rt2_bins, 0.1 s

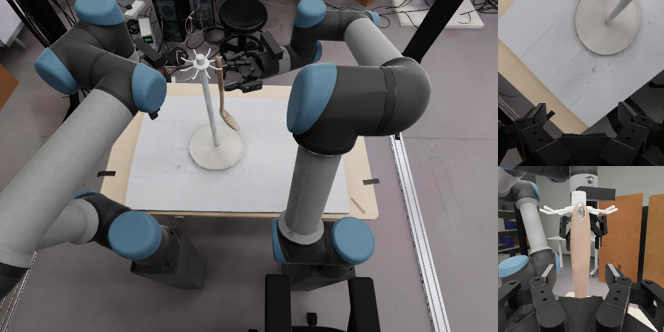R 418 69 340, -43 90 0, 90 43 -1, 59. L 327 288 316, 0 2 -100, -66 -76 -1, 85. Camera -169 1 948, 45 -1 -89, 2 -100 2

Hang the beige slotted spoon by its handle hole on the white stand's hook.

0 130 124 130 128 128 128 74 128 128 128 128 128 128 0
